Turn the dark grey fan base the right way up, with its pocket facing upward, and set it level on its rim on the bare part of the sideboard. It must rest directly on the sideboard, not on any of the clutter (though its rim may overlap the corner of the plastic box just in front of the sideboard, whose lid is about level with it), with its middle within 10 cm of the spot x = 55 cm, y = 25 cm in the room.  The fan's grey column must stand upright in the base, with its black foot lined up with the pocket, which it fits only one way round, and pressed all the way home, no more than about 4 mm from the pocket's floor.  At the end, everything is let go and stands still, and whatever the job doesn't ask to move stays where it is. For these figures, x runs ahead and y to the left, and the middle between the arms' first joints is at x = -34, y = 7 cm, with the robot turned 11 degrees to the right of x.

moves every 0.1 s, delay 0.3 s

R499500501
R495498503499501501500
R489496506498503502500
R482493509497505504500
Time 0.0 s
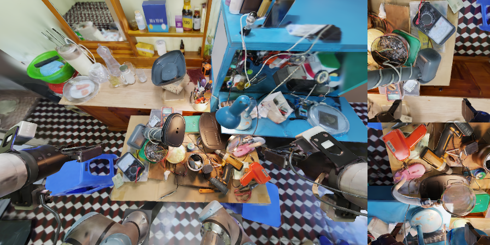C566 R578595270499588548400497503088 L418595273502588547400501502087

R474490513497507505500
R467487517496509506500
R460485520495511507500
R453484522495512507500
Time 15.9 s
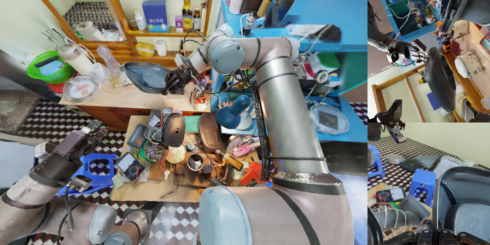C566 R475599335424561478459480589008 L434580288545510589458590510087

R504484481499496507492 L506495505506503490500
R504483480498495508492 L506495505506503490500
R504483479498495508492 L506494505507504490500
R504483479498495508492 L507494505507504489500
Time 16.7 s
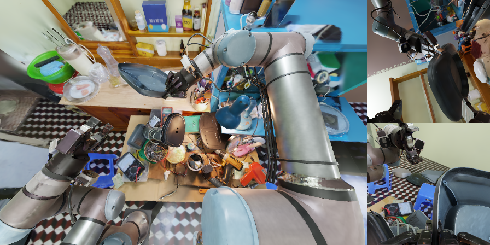C566 R476594325419550469454479586008 L437577290549494587474594521087

R504484480498495508492 L507493506507505490500
R504485480498495508492 L507493506507506490500
R504485480498495508492 L507493506508506490500
R504485479498495508492 L508492506508507490500
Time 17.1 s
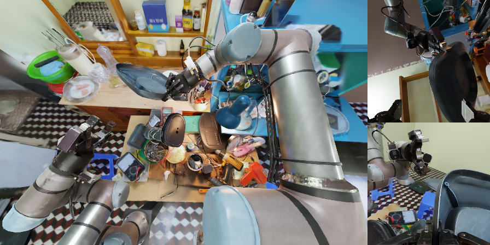C566 R477591320418544464452478585008 L439576292552484584484595527087

R504486480498495508492 L508493506507507491500
R504486480498495508492 L508492506507507491500
R504486480497495508492 L508492507507507492500
R504486480497495508492 L508492507507507492500
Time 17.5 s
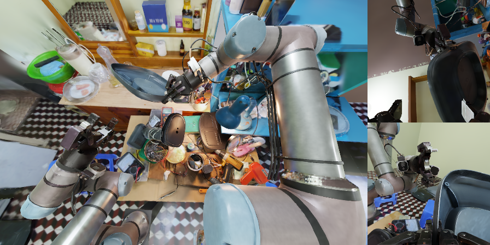C566 R478587314417538460449477583008 L441574293554475580493594534087

R505487481498495507492 L508493507507507492500
R504488482498496507492 L507493506507507493500
R504490486499497505492 L506495505506506494500
R503491487499497505492 L506494505505506495500
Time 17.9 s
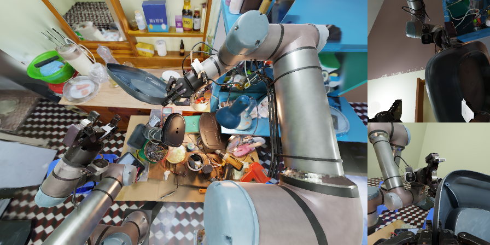C566 R479585310416531455447476581008 L443572295557466575502592539087

R503491488499497504492 L507494506505505496500
R503492489499497504492 L507494506504505496500
R503492490499497504492 L507494507504505496500
R503493491499498504492 L508494506504505496500
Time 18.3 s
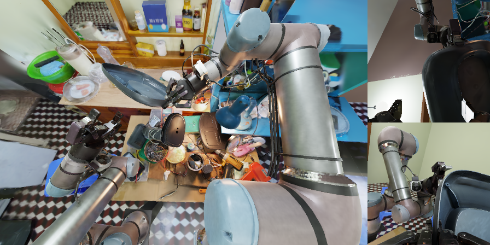C566 R479582306416526452446474580008 L444570296558460570509589544087

R503493492499498504492 L507494506503504497500
R502494493499499503492 L506495505503503497500
R502495494 L506496505502503498500
R502496496 L505496504502502498500
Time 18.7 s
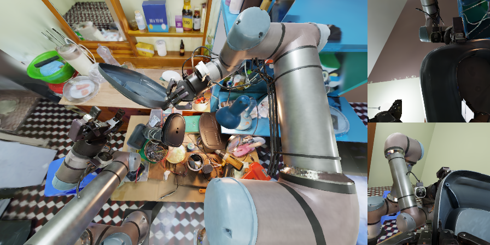C566 R480581303417523450445474579008 L446569298560455567514588546087

R502497497500499501492 L505496504
R502497497 L504497504
R501497497 L504497504501502499500
R501497498 L504497504
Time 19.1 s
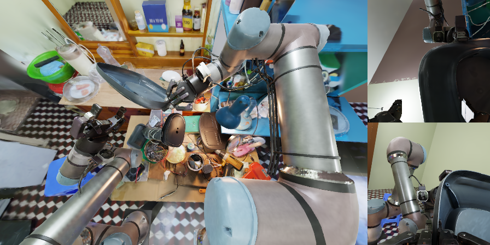C566 R480580302417521449445473579008 L447568299560453564516586548087

R501497498 L503497503
R501497498501500501492 L503498503
R501497498 L503498503
R501497498 L503498503501501499500
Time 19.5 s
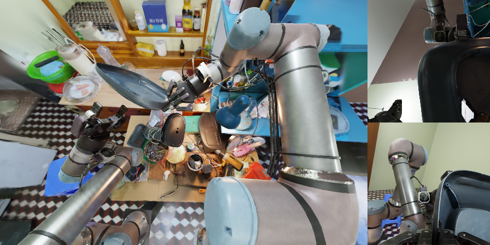C566 R480580301417520448444473579008 L448567300561452563518586548087

R501497498 L503498502
R501497498 L503498502
R501497499 L503498502
R501498499 L503498503
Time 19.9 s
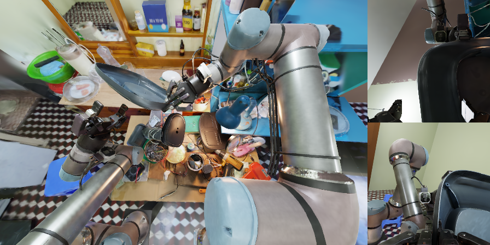C566 R480580301417520448444473579008 L449567300561451562518585549087

L503498503
L503498503
L502499503
L502499502
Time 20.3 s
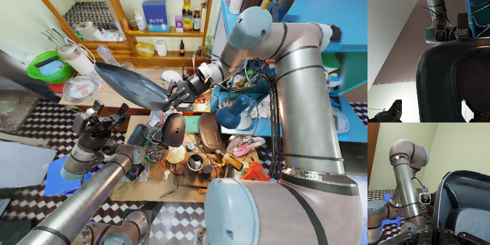C566 R480579300417520448445472578008 L449566301561451562519585549087

hold
hold
hold
hold
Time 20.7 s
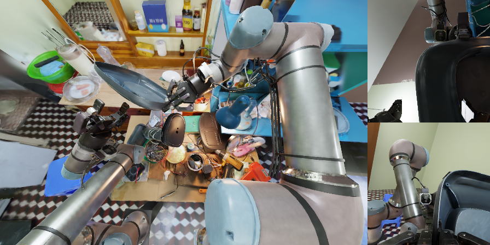C566 R481579300417520449445472579008 L450566301561451562519585549087

hold
L500501502499500499500
L501501504498499497500
L503502508496499494500
L505502511494498492500
L505502512494498491500
L506501512494499493500
L506499511496499494500
L506498510497500496500
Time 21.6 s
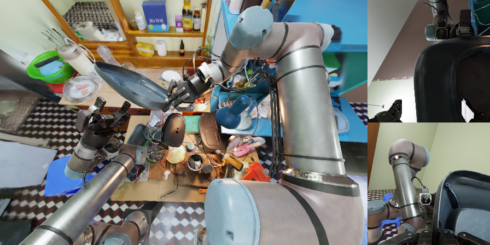C566 R481579300417520449445472579008 L451566303558450564522585547087

L506497509498500497500
L506496509
L506496508499500498500
L505496507
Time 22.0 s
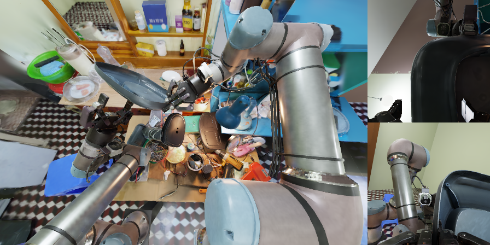C566 R481579300417520448445472579008 L452565306555449566526586544087

L504497505
L506495508
L508493510
L509492511
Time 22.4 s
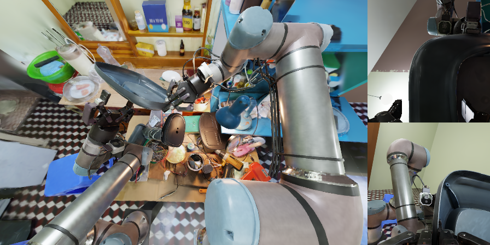C566 R481579300417520448445472579008 L454565308554449567528586543087

L507493509
L505495507
L503497504499500500460
L502498503499500500460
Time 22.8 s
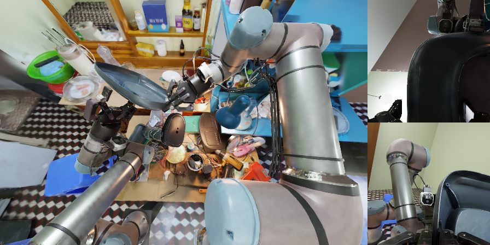C566 R481579300417520448445472579008 L455563310554449567528586543087

L501499501499500500460
hold
L501499499500500500460
L501499499500500500460
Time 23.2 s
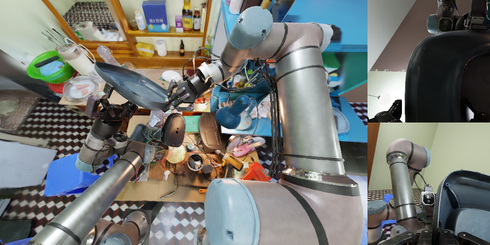C566 R481579300417520448445472579009 L456562311554449567528586543081

L500499499501500500460
L500499499500500500460
hold
hold
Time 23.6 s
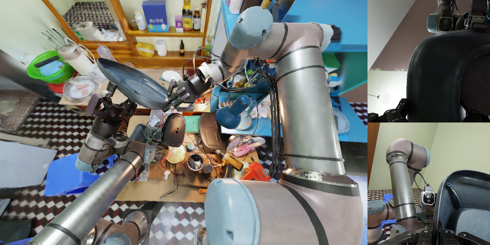C566 R481579300417520449445472579009 L456562312554449567528586542073

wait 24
R500500500499499500514
R501500501499499500505
R505499503499499500516 L500500498
R509498506500499500516 L499501497
R513497510502499500519 L496504497501499501490
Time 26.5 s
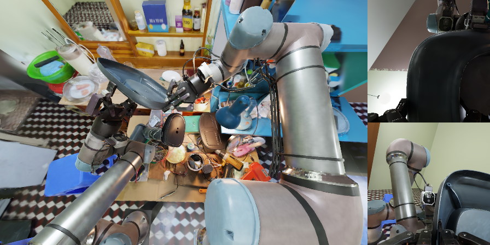C566 R481579300417520448445472579009 L456562312554449567528586542073

R516497514503499500510 L494506497501497503490
R515497514504499500510 L494507498501497503490
R513498515506499500505 L491511500500495506490
R511499517509498500500 L489513502500493509490
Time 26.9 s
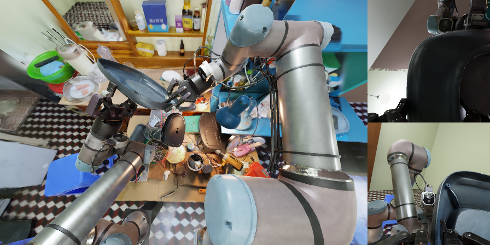C566 R482578301417520448444472578022 L456563311554450567528586542073

R509500516510498500500 L489514503499492510490
R505501517512497500500 L488516506499491512490
R501502517514497500500 L488517508499490514490
R499503517515496500500 L488518509499489515490
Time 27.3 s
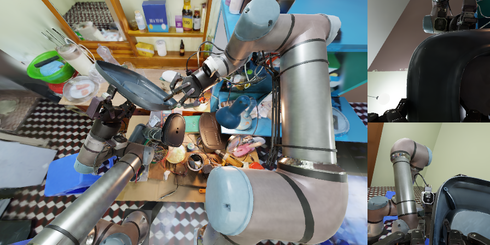C566 R485578305418523448443468576029 L454565311554452569522587543073

R497503514514497500500 L489516509499491513490
R495503513514496500500 L489516509499491514490
R495503514515496500500 L489516510499491514490
R494503515515496499500 L488517511499490515490
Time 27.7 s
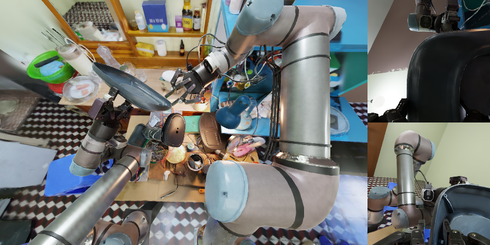C566 R486578309419528448441460571030 L452569313553458574509589544073

R495503513514496499500 L489516510499491514490
R495502514514496499500 L489516510499491515490
R494502514515496500500 L489517511498491516490
R494502515516496500500 L488518511498491517490
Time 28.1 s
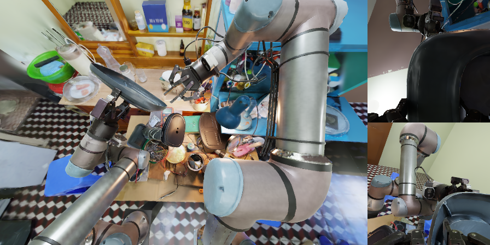C566 R485578312421534450439452563030 L449573315551465578495590543073

R494502514514496500500 L489516510498493515490
R494502514514496500500 L489516510498493515490
R494502515515496500500 L489516510498493516490
R494502516516496499500 L488517511498493517490
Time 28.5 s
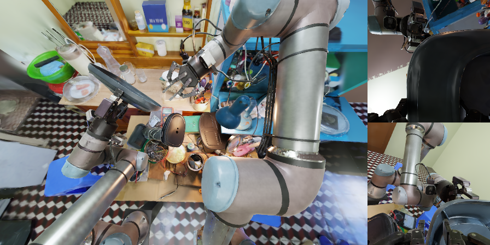C566 R483579315422541452437445555030 L447577318550473583481589541073

R495502514514496499500 L489516510499494515490
R494502515514496499500 L489516510499494516490
R494502515515496500500 L489517511498494516490
R494502516515496500500 L488517511498494517490
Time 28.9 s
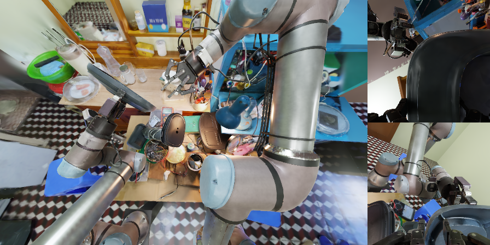C566 R482579318424547454435439546030 L445581321548481586467586538073

R494501515514496500500 L489516510498495516490
R494501515514496500500 L489516510498495517490
R494501516515496499500 L489517510498496517490
R493501517516496499500 L488517511497496518490
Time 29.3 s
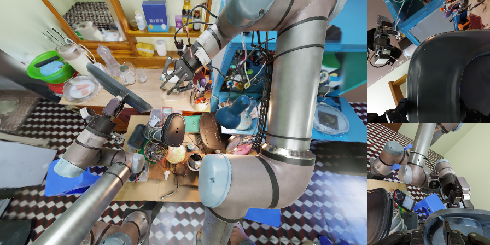C566 R480580322426552458434434536030 L442585323546488588454582535073

R494500515514496499500 L489516510497496516490
R494500516515496499500 L489516510497497516490
R494499516515496500500 L489515511497497517490
R493500517515496500500 L488516511497497518490
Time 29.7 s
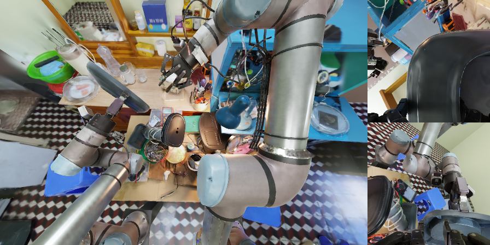C566 R479580326427557462432431525030 L440589326544497590441575531073

R494500515514496500500 L489514510498498516490
R494499515514496499500 L489515510498498517490
R494498515515496499500 L488515510497499517490
R493497516516495499500 L488516511497499518490
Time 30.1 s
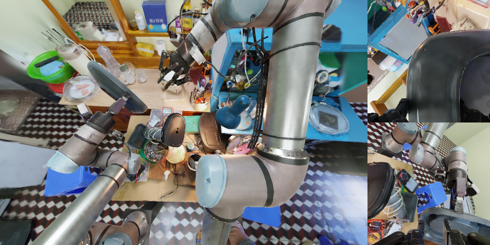C566 R477580329429562467432429514030 L437593328541505591431567527073

R494497514514496499500 L489514510497499516490
R493497514515496500500 L489515510497499517490
R493497515515496500500 L488515510497500517490
R493496516516496500500 L488516511496500518490
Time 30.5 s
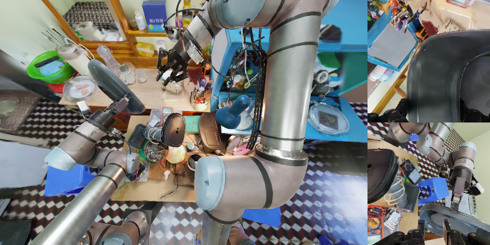C566 R476580333430566472431428503030 L435598331539513591422557525073

R494497514514496499500 L489514510497500516490
R493496515515496499500 L488515510496501517490
R493496515515496499500 L488515510496501517490
R493496516516496499500 L487516510496502518490
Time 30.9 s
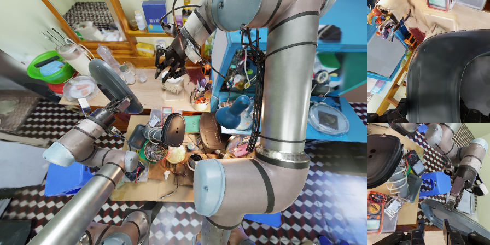C566 R474579337431569478431428492030 L432602333536521591414546523073

R493496514514496499500 L488515509496502516490
R493496515514496499500 L488515509496502516490
R493495515515496499500 L488516509496503516490
R493495516516496499500 L488517510495503517490
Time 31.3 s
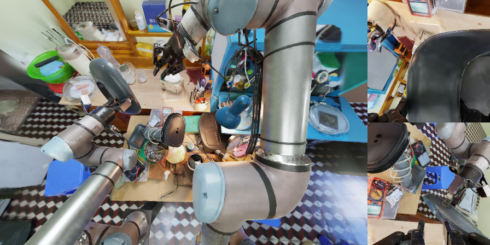C566 R473579340432572485431430481030 L430606335533530589409534523073

R493495514514496500500 L489515509496503516490
R493495515515496500500 L488516510495504516490
R493495515515496500500 L488516510495504516490
R492494516516496499500 L487518510495505517490
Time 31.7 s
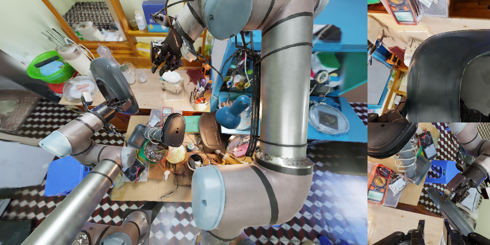C566 R471578344433574491431434470030 L427610338531537588405522524073

R493495514514497499500 L488516509495504515490
R493494514515497499500 L488516509495505516490
R493494515515496499500 L488517510495505516490
R492493516516496499500 L488517510494506517490
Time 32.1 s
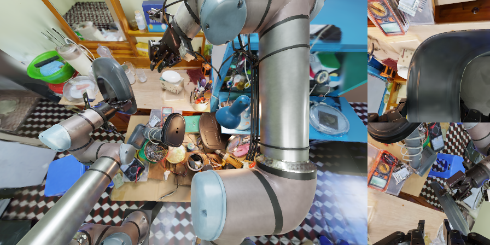C566 R469577348433574498432438460030 L425614340528545585404511526073

R493494514514496499500 L489516510495505515490
R493493514515497499500 L488516510494506515490
R493493514515497499500 L488516510494507515490
R492492515516497499500 L487517510494507515490
